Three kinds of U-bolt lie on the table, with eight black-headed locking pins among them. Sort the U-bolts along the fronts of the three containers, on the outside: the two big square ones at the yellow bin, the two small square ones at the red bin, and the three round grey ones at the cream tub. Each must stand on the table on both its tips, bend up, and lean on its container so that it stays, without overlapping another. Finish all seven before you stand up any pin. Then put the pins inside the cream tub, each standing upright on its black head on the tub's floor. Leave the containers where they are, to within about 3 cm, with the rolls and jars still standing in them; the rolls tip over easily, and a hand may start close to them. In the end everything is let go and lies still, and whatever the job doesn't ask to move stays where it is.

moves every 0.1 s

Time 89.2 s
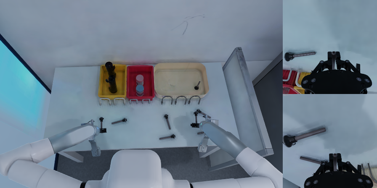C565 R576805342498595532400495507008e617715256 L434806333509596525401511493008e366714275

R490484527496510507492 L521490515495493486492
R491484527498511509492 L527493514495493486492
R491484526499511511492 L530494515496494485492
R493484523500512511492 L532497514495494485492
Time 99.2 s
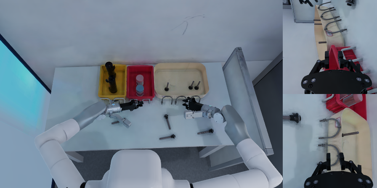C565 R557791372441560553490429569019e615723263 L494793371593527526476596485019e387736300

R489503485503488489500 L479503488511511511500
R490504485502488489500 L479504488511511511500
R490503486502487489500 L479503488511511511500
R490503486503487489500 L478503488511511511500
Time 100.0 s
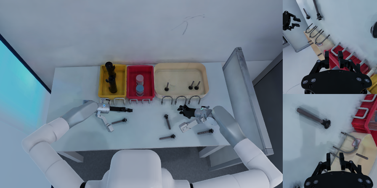C565 R550795359448576538445436553019e615721263 L476796361586550509450582528019e380726296

R490503486503488489500 L478503489511511511500
R490504485503488489500 L479501490511511511500
R490504485503487489500 L479502490510511511500
R490504485503487489500e499505501 L479502490510512511500
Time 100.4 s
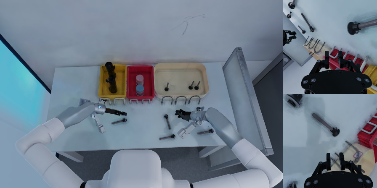C565 R547796354455583533426445539019e615721264 L468797356578562504444567549019e377721293

R491504486503487489500e499506502 L479503491511512511500
R490505484503487490500 L479503491511512510500e493494491
R490505484503488489500 L480502491510512510500e493495491
R491504485503488489500 L481501492510511510500
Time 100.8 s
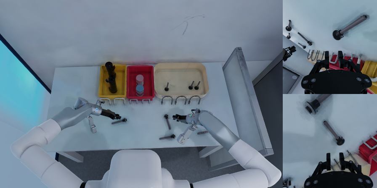C565 R544798348464588530413457523019e615722265 L459799353568573502445550568019e374718290

R491503486503487489500 L482501493510512511500
R492504486504487489500 L481502493510512511500
R492504486504487489500 L482502494510512510500
R492504486503487489500 L483503493510512510500
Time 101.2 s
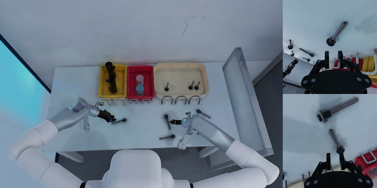C565 R542800342474592528404471505019e614723267 L451800350557582502453530583019e372715288

R494502493502493494500 L490502496506507506500
R495502493503493494500 L492501496505507506500
R498503493504492492500 L489503497507509508500
R495503491502492494500 L492502497506508506500
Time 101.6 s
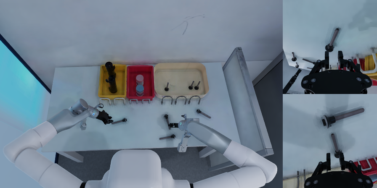C565 R540801339480593530402481494019e614724268 L447801348549587504460518590019e372713286

R496502493502493494500 L493502497505507506500
R497502494503493493500 L492502498505507506500
R495502493504492493500 L493502498506508506500
R497502495503495496500 L495502498504505504500
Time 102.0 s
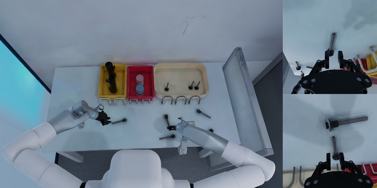C565 R539802337485593532402490484019e613725270 L445802348543590506469509595019e371711286

R497503494503495495500 L497503498504506505500
R498503495505493492500 L495504499506509507500
R496503494504494493500 L497503499505508505500
R497502496502497497500 L499501499502503502500
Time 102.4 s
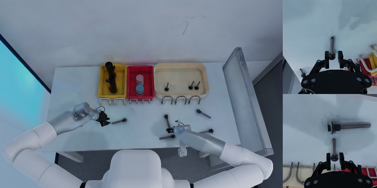C565 R539803336491593537403500477019e612726271 L443803347537592508477501597019e371710286

R499501498
hold
hold
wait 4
R499514505500498500500 L506514502501501501500
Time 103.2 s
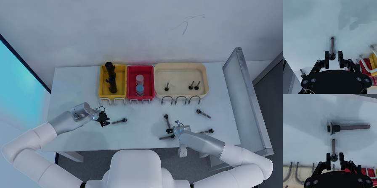C565 R539804336491592538403500476019e612726271 L444804348537593509477500597019e372710286

R497528510500496500500 L512528503501503501500
R499528508498497500500 L512528499499503500500
R499522506 L507522499
R500519507 L506519501
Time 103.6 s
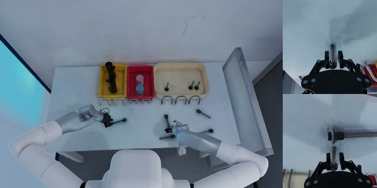C565 R538813339489592536404500472019e610730274 L448813348537593508480499598019e375713291

R499516505 L506516500
R500512504 L504512499
R499507503 L503508500
R500505502 L502505500e504497505
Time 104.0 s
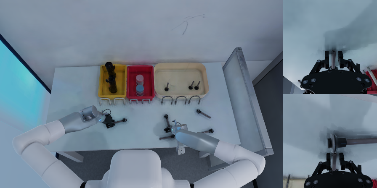C565 R537817340489593536404499472019e609732275 L449817348537593508480500598019e377715294

R500503501500500499493 L501504500500500500493e504496504
R500503502500500499493 L499503501500500500493
R500502501500500500482 L499502500499499500483
R501501501500500500486 L500502499499499500486
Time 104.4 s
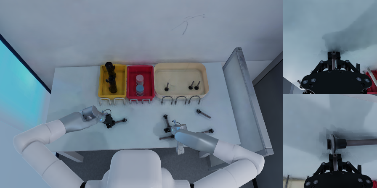C565 R537818341489593536404500472009e609732276 L450818349537593508480500598008e378714295

R501501500500500500492 L500501499500500500492
R501501501500500500492 L500501500500500500493
R501501500500501500492 L500501499500500500493
R501494500 L500495499
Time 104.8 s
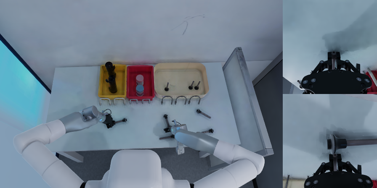C565 R537818341489593536404500473008e609732276 L450818348537593508480500598008e377714294

R501488500 L500489499
R499474502 L500475501
R499464503 L501464503
R498474504 L502474504
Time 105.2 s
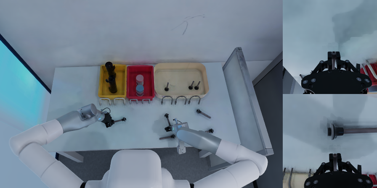C565 R538809340490593535404500473008e610729275 L449809348536593507480500598008e376711292

R499489504 L502489503
R499497501 L500497501
R499498501 L500498501
R498498501 L500498501
R499498501
R499498501
hold
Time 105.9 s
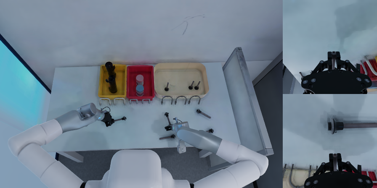C565 R537808341490593536404500473008e610728275 L449808348537593508480500598008e376710292

hold
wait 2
R498492505500503503492 L503492501496496496492
R496485509501506506492 L507484502493492492492
R496482517502509507492 L508482507492489491492
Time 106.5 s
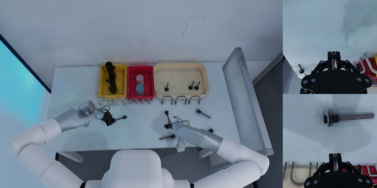C565 R536804343486592537403494478008e610728275 L452804348543590504473509596008e375710291

R494485518502509507492 L510484507491489490492
R494487522502510508492 L512488506491489490492
R493488522502510508492 L514490506491489490492
R493489525502510508492 L516491506491490490492
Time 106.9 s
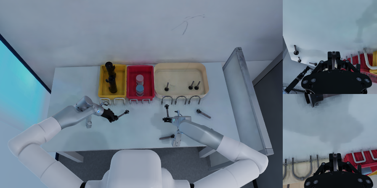C565 R533799351481589542402483491008e609728277 L457798350556583500460526588008e376712292

R492490525502510509492 L517492507490490490492
R493491526502511510492 L518494507490489490492
R494492526501511510492 L519495507490489490492
R494494526501510510492 L519496507490490490492
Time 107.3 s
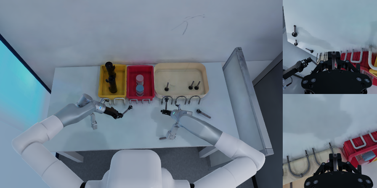C565 R530794361475585547405469505008e608730280 L465794353568574498453545576008e377715294

R494494526501511510492 L520496508490490490492
R495494525500511510492 L521497508489489490492
R495493525500511511492 L522497508489489490492
R497493525500512511492 L522497508489490490492
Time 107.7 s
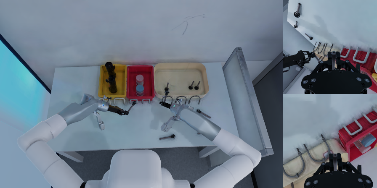C565 R527791371470580552413455519008e605732282 L474792357578562499450563559008e380719297

R498494524500512511492 L522497508489490490492
R499495523500511512492e495512502 L522498509489490491492
R500495522500511512492e495512501 L522498509489490491492
R501496521499512513492 L523497509489490491492
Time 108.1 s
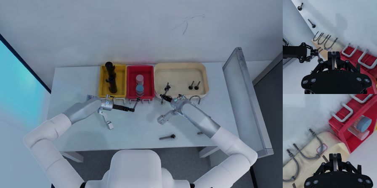C565 R526788381465574557426441532008e603735284 L483790360586551502452578540008e383724299

R501495521499512513492 L523497509488490491492
R503495520499512513492 L524497509488490491492
R504495519499512513492 L523497510489490491492
R506496518498512513492 L523497510488490491492
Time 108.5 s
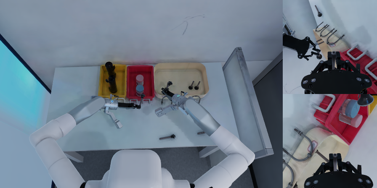C565 R527785389462568563445429544008e602738284 L493788364591540508459589519008e387729302

R506496518498512514492 L523497510488490491492
R507496517498512514492 L524497510488490491492e510517504
R509497516498512514492 L523497510487490492492
R510497515498512514492 L523496511487491492492
